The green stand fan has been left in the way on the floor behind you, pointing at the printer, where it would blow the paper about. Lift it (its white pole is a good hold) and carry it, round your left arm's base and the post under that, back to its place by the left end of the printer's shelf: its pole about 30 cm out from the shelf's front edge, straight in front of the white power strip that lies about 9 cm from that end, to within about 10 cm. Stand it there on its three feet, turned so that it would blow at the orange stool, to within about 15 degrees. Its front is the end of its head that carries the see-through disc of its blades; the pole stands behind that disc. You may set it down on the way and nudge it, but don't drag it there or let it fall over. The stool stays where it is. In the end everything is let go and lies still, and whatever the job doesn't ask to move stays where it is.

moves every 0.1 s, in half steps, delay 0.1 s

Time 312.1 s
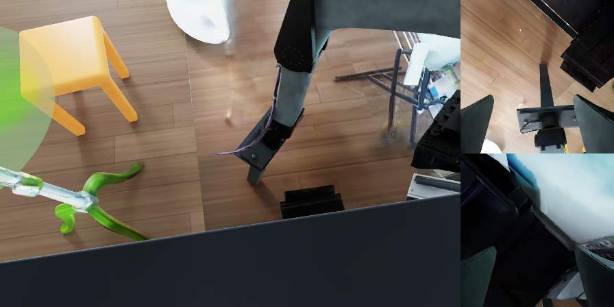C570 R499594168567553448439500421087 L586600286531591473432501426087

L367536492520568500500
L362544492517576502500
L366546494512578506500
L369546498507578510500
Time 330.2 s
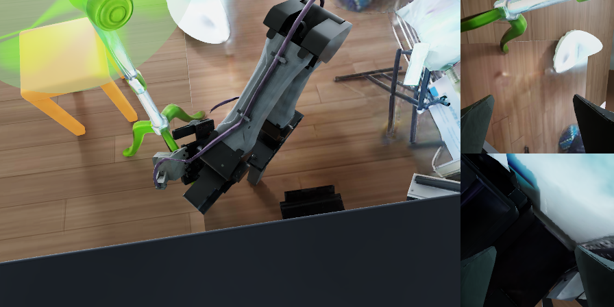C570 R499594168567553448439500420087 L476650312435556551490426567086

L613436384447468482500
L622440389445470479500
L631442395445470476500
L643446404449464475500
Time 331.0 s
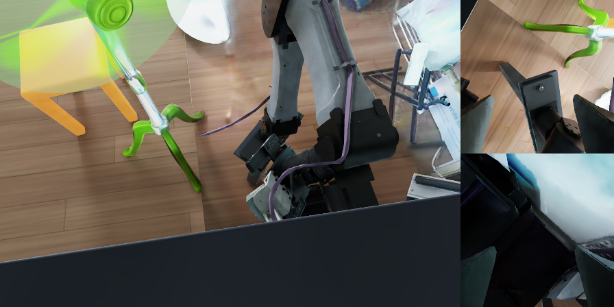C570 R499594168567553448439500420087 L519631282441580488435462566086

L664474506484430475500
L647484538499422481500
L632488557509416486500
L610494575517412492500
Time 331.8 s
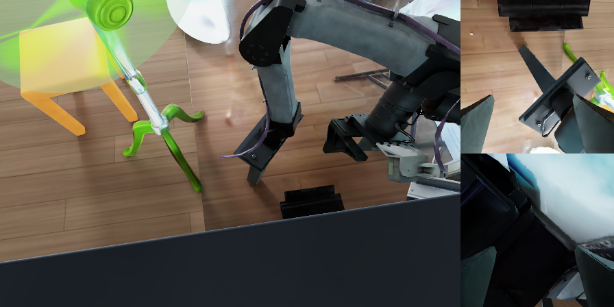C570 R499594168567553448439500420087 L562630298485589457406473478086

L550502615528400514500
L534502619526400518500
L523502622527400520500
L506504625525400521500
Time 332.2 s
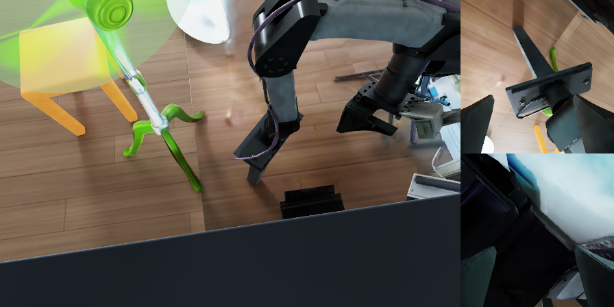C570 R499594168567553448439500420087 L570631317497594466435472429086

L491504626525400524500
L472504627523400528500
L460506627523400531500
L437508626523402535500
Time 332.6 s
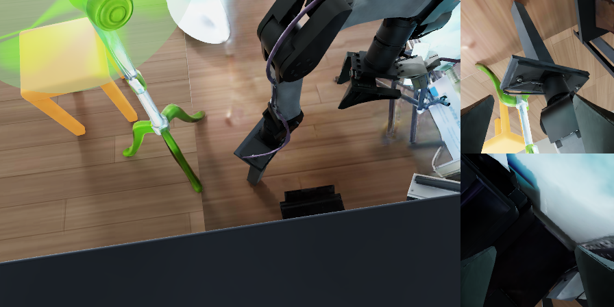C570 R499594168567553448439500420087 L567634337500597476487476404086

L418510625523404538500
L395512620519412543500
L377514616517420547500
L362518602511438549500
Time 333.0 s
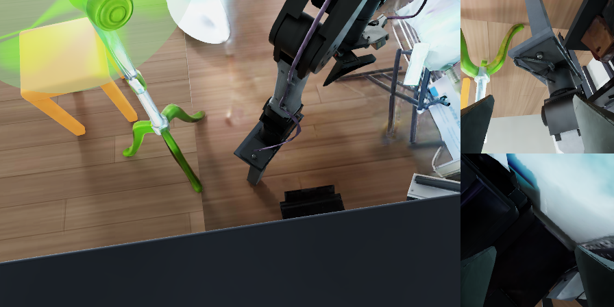C570 R499594168567553448439500420087 L554637356491598481542486410086

L352520592506454548500
L344528578498474544500
L337532569491490542500
L330538553484504539500
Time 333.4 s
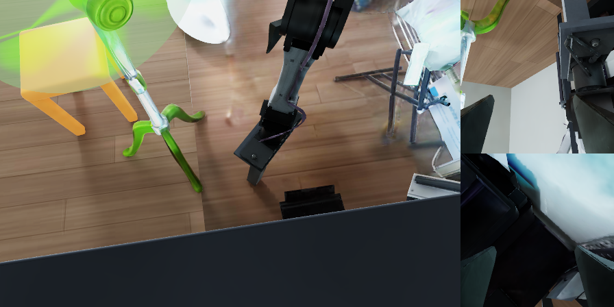C570 R499594168567553448439500420087 L531643369475594475569499428086

L328542540477512537500
L325546525471520534500
L324550511464524532500
L325552503461526529500
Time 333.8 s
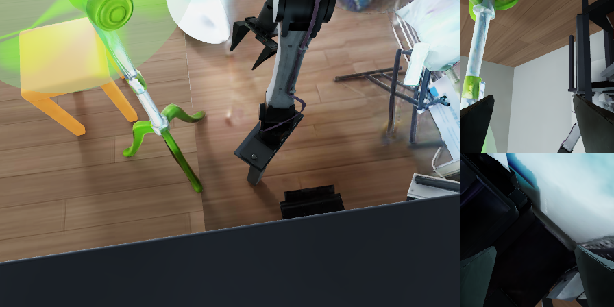C570 R499594168567553448439500420087 L505652377461587468570505429086

L326550497460528527500
L327550491460528527500
L329548487459528525500
L342544482458526524500
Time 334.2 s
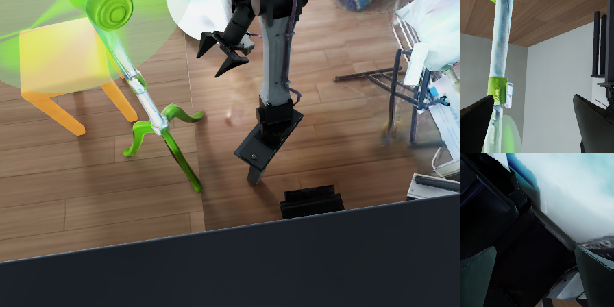C570 R499594168567553448439500420087 L478664379448577463565507424086

L356538477458524521500
L382528478461520519500
L402522478464516515500
L430514482470512510500
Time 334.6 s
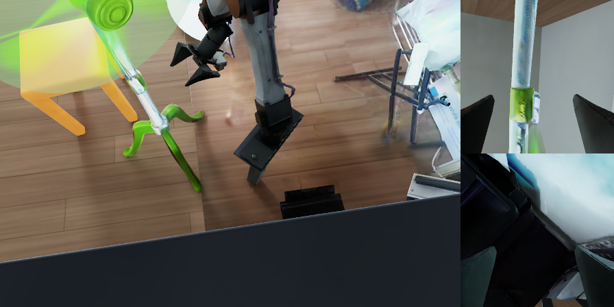C570 R499594168567553448439500420087 L456673378437567459558505419086

L446506488476510508500
L464496495483508508500
L478492497486504505500
L486494495488502504500
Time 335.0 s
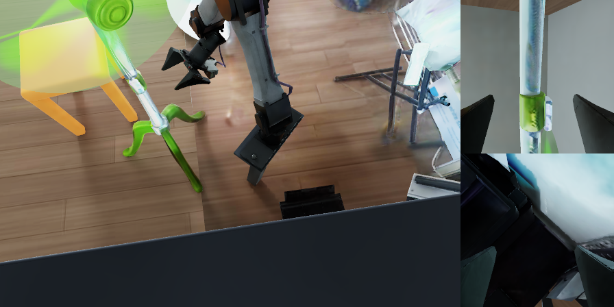C570 R499594168567553448439500420087 L449675377434561457554501416086

L488496497492502503500
L488494497494500505500
L489494496492500503500
L489494496495500504500
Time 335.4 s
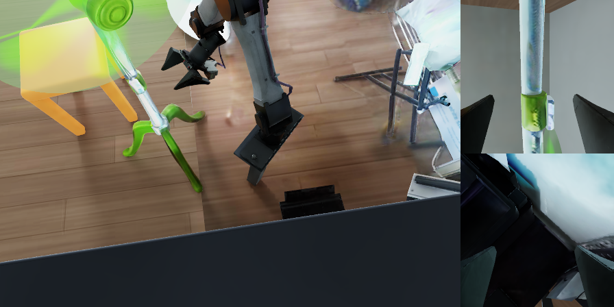C570 R499594168567553448439500420087 L449675377433561457554499416086

L488496497495500504500
L489496496495500504500
L489496496495500504500
L491496494495498504500
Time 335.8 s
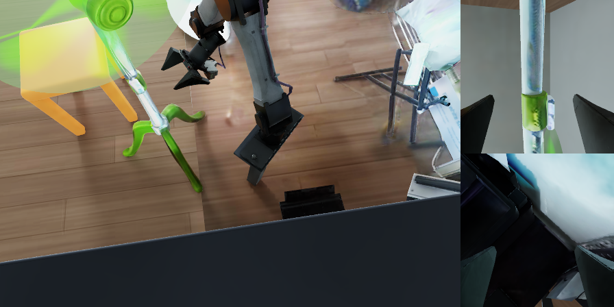C570 R499594168567553448439500420087 L449675377433561457553499415086

L491496494495498504500
L491496494495498504500
L470506487494498505500
L452516479493496508500
L433522463490494507500
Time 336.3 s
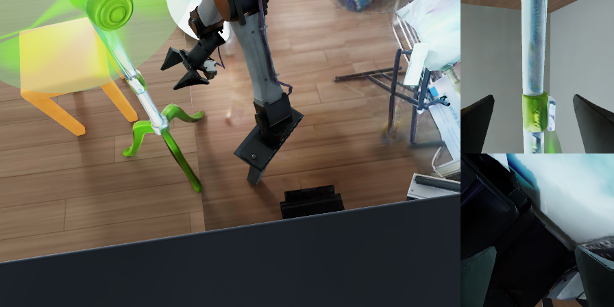C570 R499594168567553448439500420087 L448676377433561458553500415086

L423522453486494505500
L431514457485498504500
L437506459486500501500
L447500465484500499500
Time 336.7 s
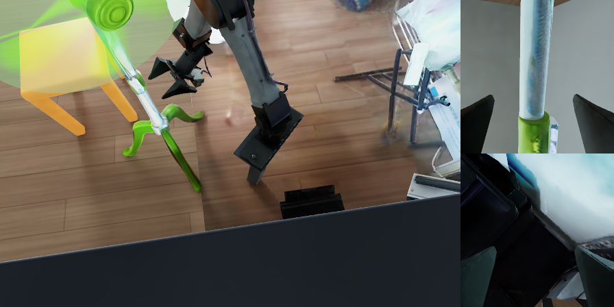C570 R499594168567553448439500420087 L437680371433559455557503418086

L454500465486500498500
L460502470488500497500
L471500477489500498500
L474500482490502497500
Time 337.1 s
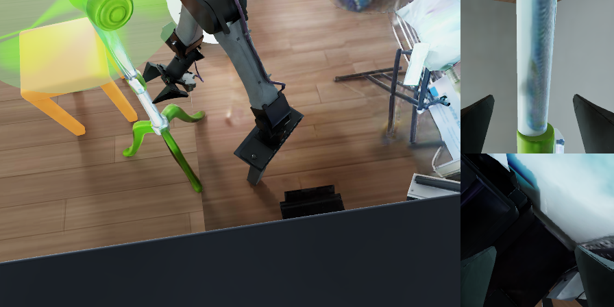C570 R499594168567553448439500420087 L430680367433558454558502418086

L476502485493500500500
L477502482493500500500
L479504481493500498500
L480504480493500498500
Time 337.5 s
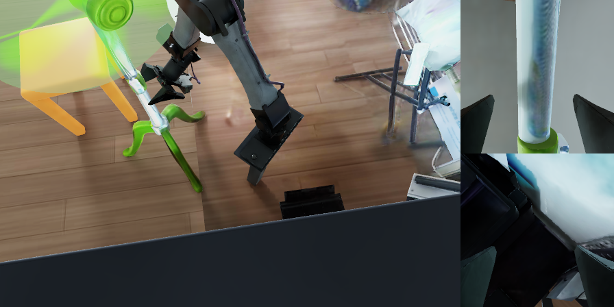C570 R499594168567553448439500420087 L427680365432557453557501418086

L480504480493498498500
L485506484495498496500
L489506488
L491506492
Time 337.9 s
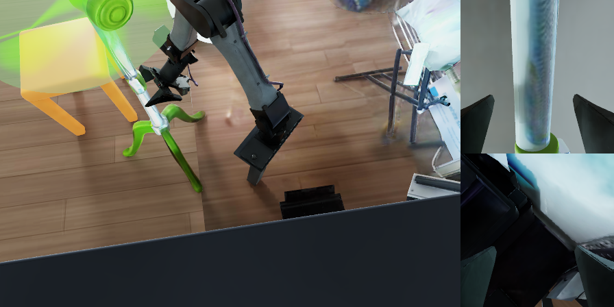C570 R499594168567553448439500420087 L425680363433557452558500418086

L491506494
L491506494
L491506494
L492506493
L491504494
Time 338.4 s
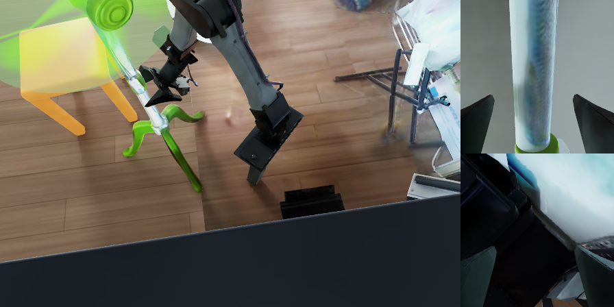C570 R499594168567553448439500420087 L425680363433557452557499418086

L494504495
L493502498
L493502498
L493502498
L495502496
L495502496
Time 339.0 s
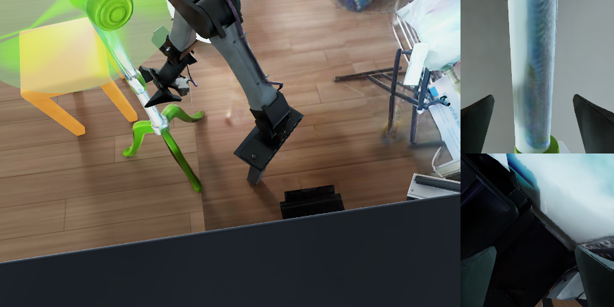C570 R499594168567553448439500420087 L424680363433557452558499418086

L496502498
hold
hold
hold
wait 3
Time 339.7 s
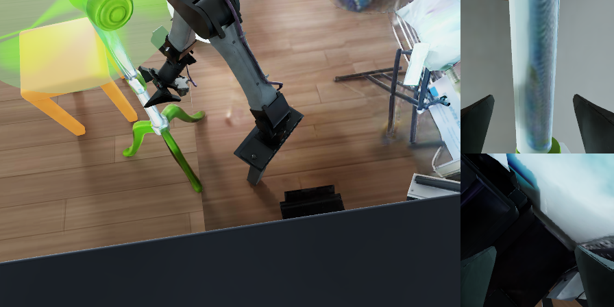C570 R499594168567553448439500420087 L424681363433557452558498418086

hold
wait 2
L500500500498500501460
L500500500498500501460
L502500499498500501460
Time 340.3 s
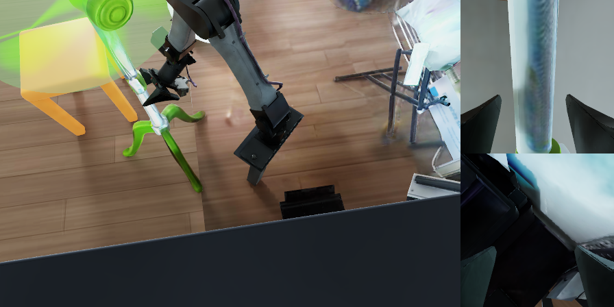C570 R499594168567553448439500420087 L424681362434557451558498418059

L500498500501500502460
L500496500501500502460
L500496500501500502464
L500496500501500502464
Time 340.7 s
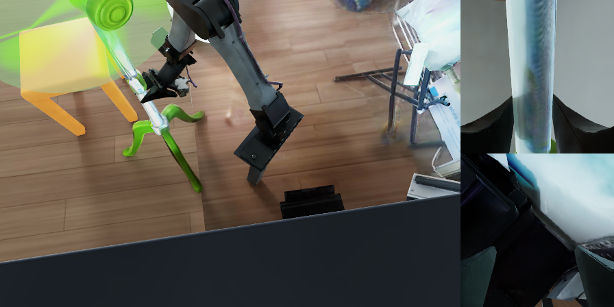C570 R499594168567553448439500420087 L424681362434557451558497418037

L500496500501500502464
L490458500496496515490
L479418498494492529490
L475380496493490538490
L472344496492486546490
L475312493492486546490
L477278492492486546490
L478262501496488548490
L480264510498492551490
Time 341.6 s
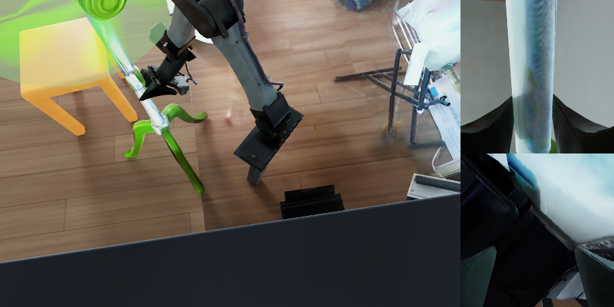C570 R499594168567553448439500420087 L425674362435557450557494418037

L489290533501498552490
L503314550500502547490
L523342575498512544490
L539364596498518541490
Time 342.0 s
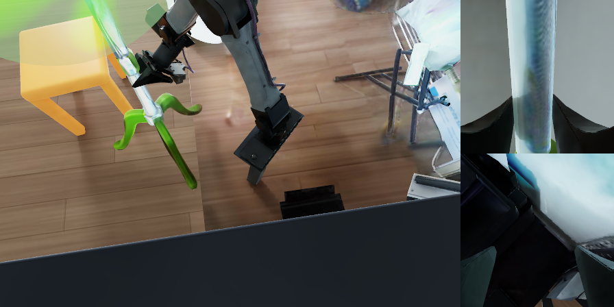C570 R499594168567553448439500420087 L424662364431554452556498417037

L558374612501524539490
L571376616504528539490
L586376616507530540490
L598378612509532538490
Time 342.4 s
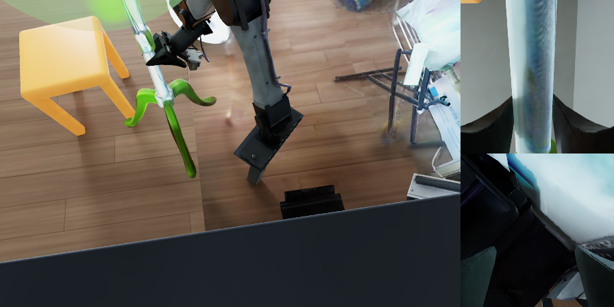C570 R499594168567553448439500420087 L436660386422554468537498407037

L608382602509532536490
L611384597512532536490
L618384589513534535490
L622386581517534532490
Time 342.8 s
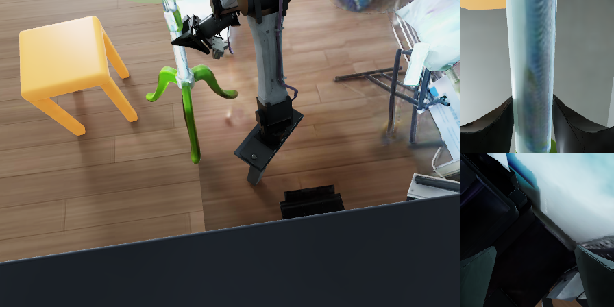C570 R499594168567553448439500420087 L455660406416554490511498401037

L628386572517534532490
L633388566517534530490
L636390556519534529490
L640392548523534528490
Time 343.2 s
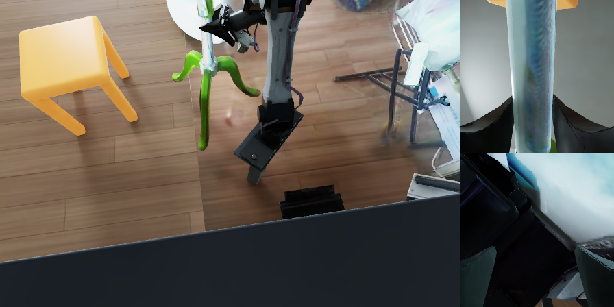C570 R499594168567553448439500420087 L479659420416553513484499401037

L643392536525534527490
L644392530525534524490
L646392519527534523490
L647394510528534521490
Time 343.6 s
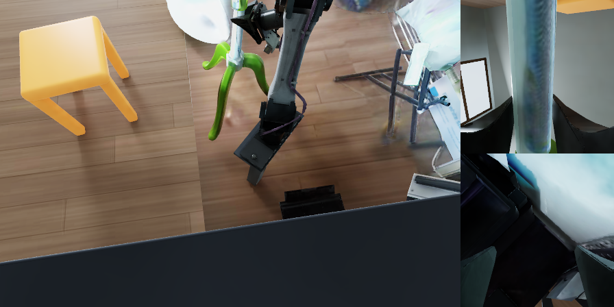C570 R499594168567553448439500420087 L502659427422554532461499408037

L648396498529534519490
L648396492532534516490
L646396482532534513490
L644396473534536512490
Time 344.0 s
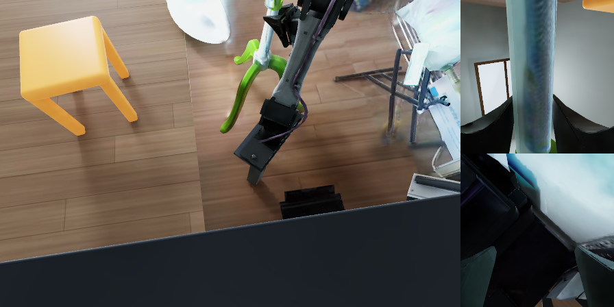C570 R499594168567553448439500420087 L534659427435554554435498424037

L641396462534536509490
L640396454535536507490
L636398444534536505490
L632400437534536502490
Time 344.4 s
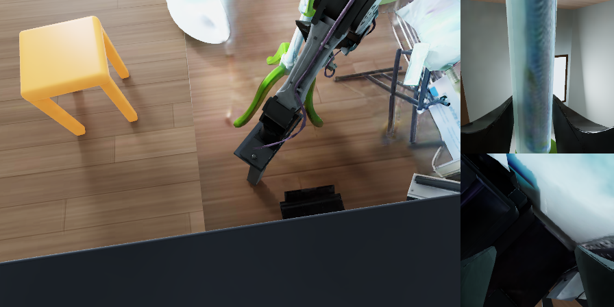C570 R499594168567553448439500420087 L560659421453554570417499445037

L627402426536536501490
L625402420534536499490
L618402410535536497490
L613400404532534493490
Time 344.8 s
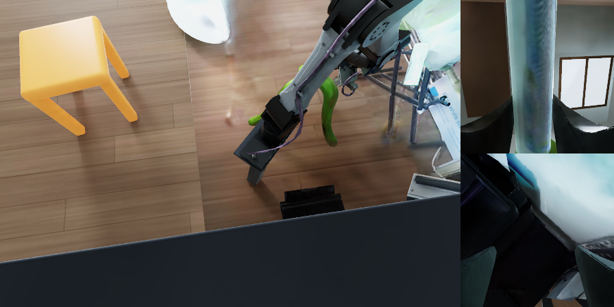C570 R499594168567553448439500420087 L585659407475553581404499471037

L601400395533534491490
L598400390533534488490
L589400384531534485490
L582402379531534482490
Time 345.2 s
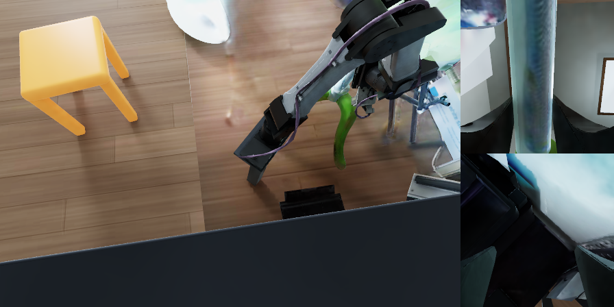C570 R499594168567553448439500420087 L605659388498554584400498499037

L577402378530534480490
L573406381529532479490
L563420394526526478490
L555434402526522478490
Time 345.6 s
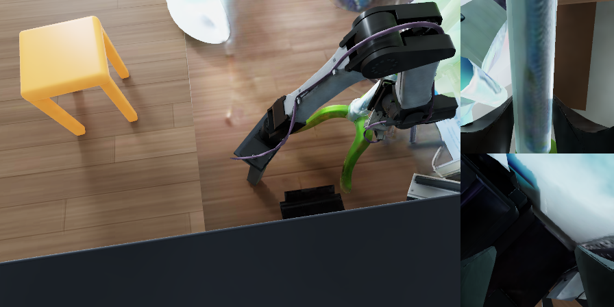C570 R499594168567553448439500420087 L620659365522553582403500526037

L543460421525516479490
L534488435524510482490
L519504459524502485490
L508510477525498487490
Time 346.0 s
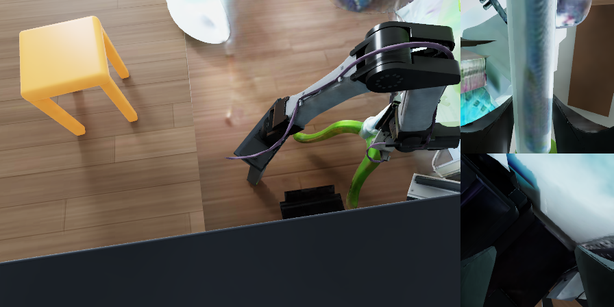C570 R499594168567553448439500420087 L628664350537553577409504541037

L502496493524494485490
L500482503522490483490
L495474506519490489490
L496474505516492491490
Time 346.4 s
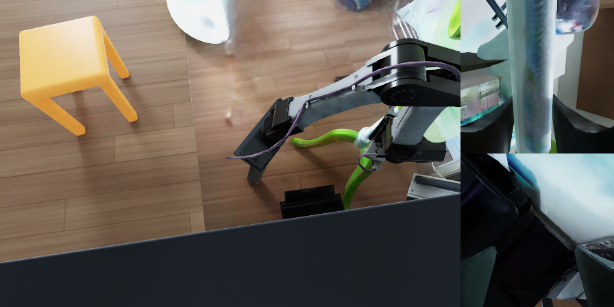C570 R499594168567553448439500420087 L629675346538554575411501545037

L501478502511496492490
L504484502508498494490
L504492499505500496490
L503498498503500500490
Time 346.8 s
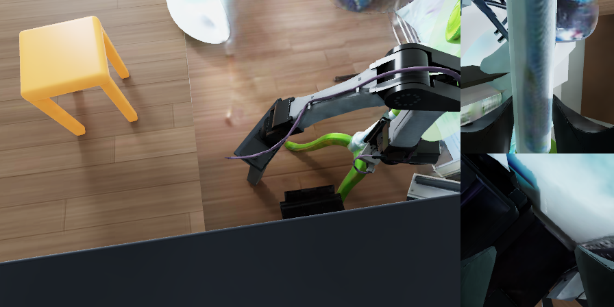C570 R499594168567553448439500420087 L628681346537558573411498546037

L502494499
L503492500
L503492500
L503492500
L503492500
L503492500
L503492500
L502492499
L502492499
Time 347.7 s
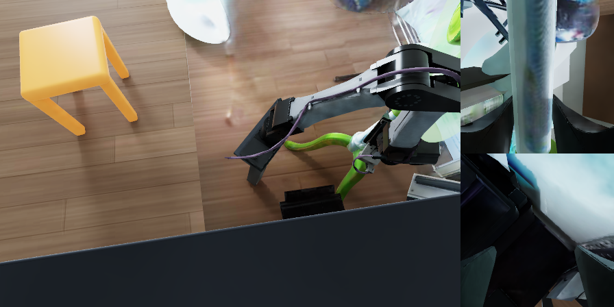C570 R499594168567553448439500420087 L628681345537558573412498547037

L500492500
L500492500
L500492500
L500492500
L500492500503500498540
L500492500503500498540
L500494500503500498540
L500498497500500497513
L502500496499500498509
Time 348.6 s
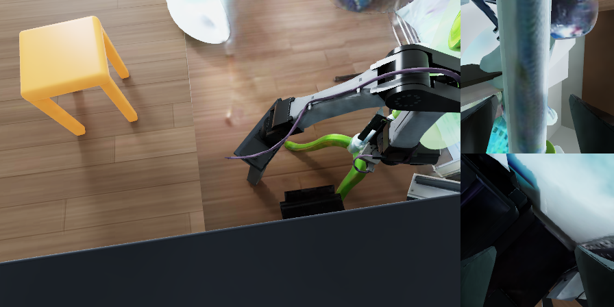C570 R499594168567553448439500420087 L628680346537556575411497546080

L502502496
L501504494
L499506496
L499506496
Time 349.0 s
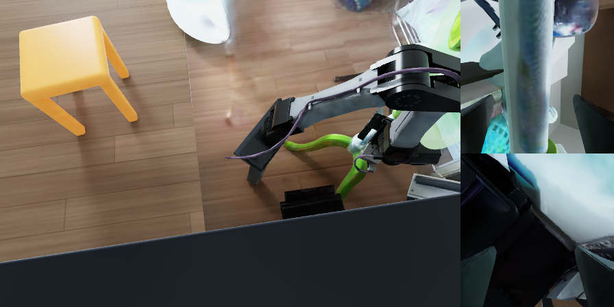C570 R499594168567553448439500420087 L628679346537555575411498545086

L487504475496504501500
L475504453494508502500
L458496434491516504500
L446488423486524505500
L444478432482530506500
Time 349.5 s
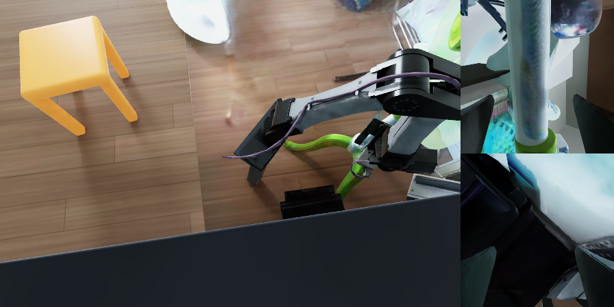C570 R499594168567553448439500420087 L625680340539556573414495550086

L450478440478532507500
L466490461480524507500
L481502474485516506500
L491510484489510506500
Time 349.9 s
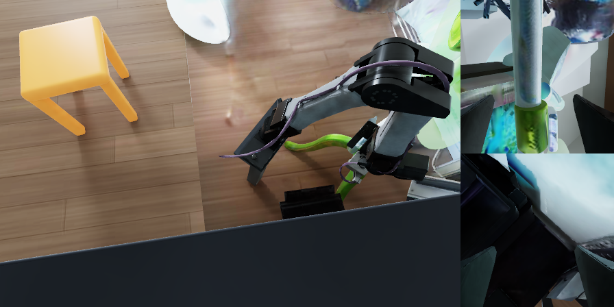C570 R499594168567553448439500420087 L618675333546560565420497559086

L490510487491508504500
L489508488491508504500
L489508488494508505500
L490508490494508505500
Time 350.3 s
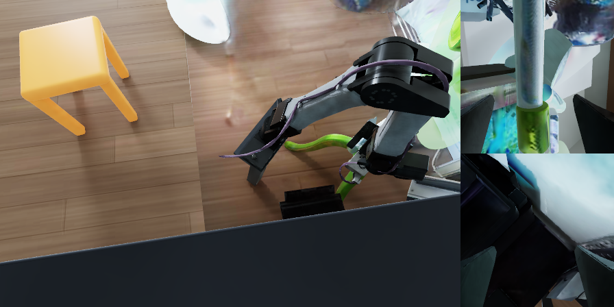C570 R499594168567553448439500420087 L618675332546561564420497560086

L492506489492508503500
L490506490492506503500
L488506491494506505500
L488506491494506505500
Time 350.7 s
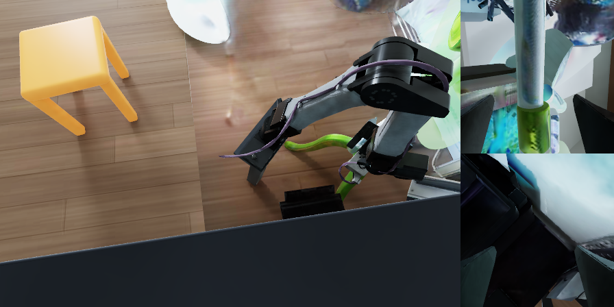C570 R499594168567553448439500420087 L619676332547561563421497561086

L488506491492506503500
L488506491492506503500
L488506491494506505500
L490506490492506503500
L490506490492506503500
L490506490492506503500
L490506490492506503500
L490506490492506503500
L493504490494506502500
L497502492496504501500
L498500497
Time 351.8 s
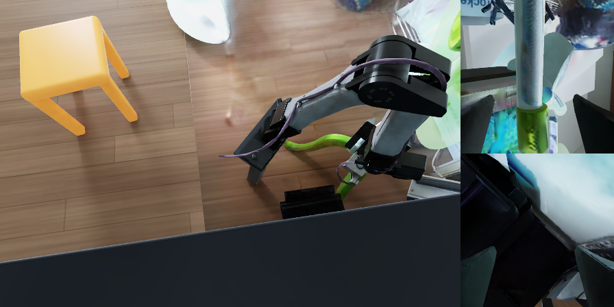C570 R499594168567553448439500420087 L617676331547563561422498562086

hold
hold
hold
hold
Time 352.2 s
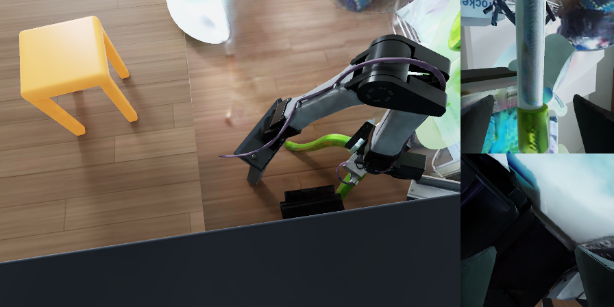C570 R499594168567553448439500420087 L617676331547564560422498563086

done
